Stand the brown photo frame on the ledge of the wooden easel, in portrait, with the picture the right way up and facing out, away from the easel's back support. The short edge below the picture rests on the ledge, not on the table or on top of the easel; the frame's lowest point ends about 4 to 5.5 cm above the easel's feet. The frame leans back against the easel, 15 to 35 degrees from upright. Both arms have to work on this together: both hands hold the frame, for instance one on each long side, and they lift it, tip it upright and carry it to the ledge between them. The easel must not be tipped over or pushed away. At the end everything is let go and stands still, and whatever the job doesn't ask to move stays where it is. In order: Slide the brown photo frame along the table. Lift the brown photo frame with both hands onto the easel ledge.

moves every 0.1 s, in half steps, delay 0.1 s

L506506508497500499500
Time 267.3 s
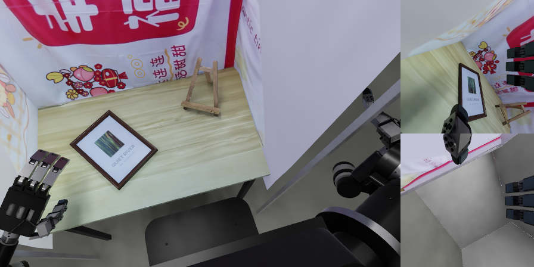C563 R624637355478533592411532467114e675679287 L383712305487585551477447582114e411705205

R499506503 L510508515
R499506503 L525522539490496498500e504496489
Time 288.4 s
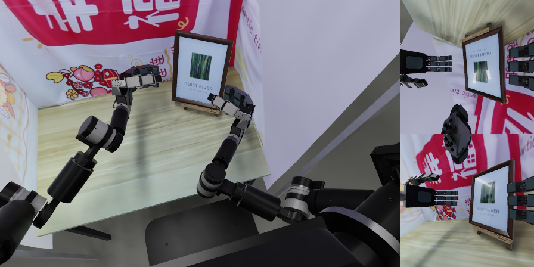C563 R514692380413497549476416452114e571696283 L461688397599502510493584554114e389683281

R495496489 L491498491
hold
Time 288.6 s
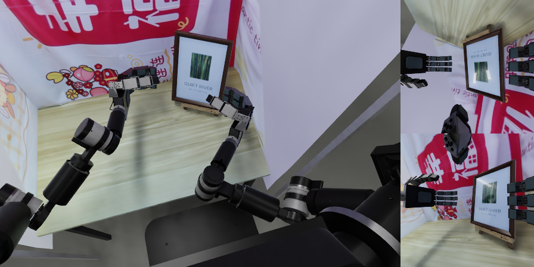C563 R513691378413497549476416452114e571696283 L460687396599502510493584554114e388683280

hold
hold
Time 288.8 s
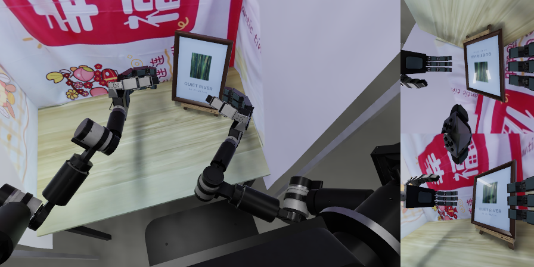C563 R513691378413497549476416452114e571696283 L460687396599502510493584554114e387683280

hold
hold
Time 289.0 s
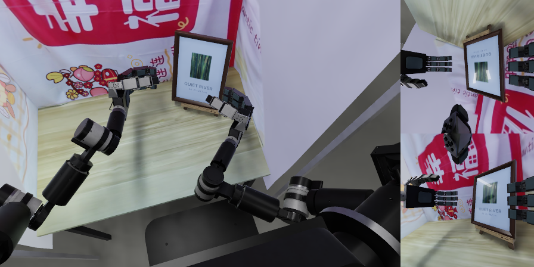C563 R513691378413497549476416452114e571696283 L460687396599502510493584554114e387683280

hold
hold
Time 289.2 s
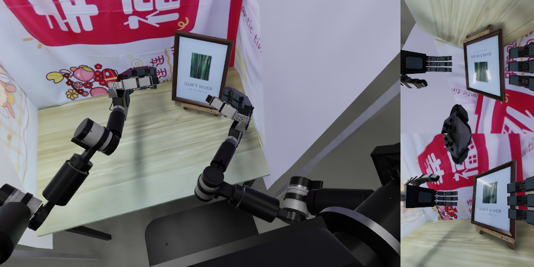C563 R513691378413497549476416452114e571696283 L460687396599502510493584554114e387683280

hold
hold
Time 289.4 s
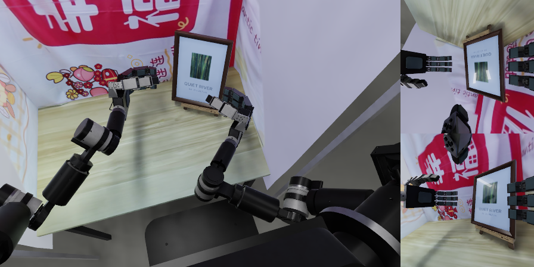C563 R513691378413497549476416452114e571696283 L460687396599502510493584554114e387683280

hold
hold
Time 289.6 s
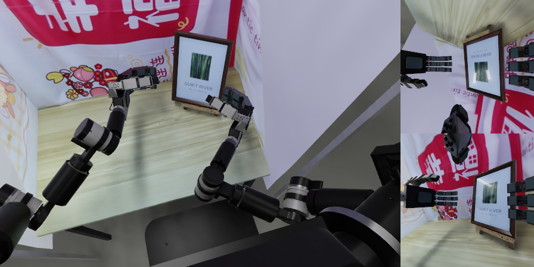C563 R513691378413497549476416452114e571696283 L460687396599502510493584554114e387683280

hold
hold
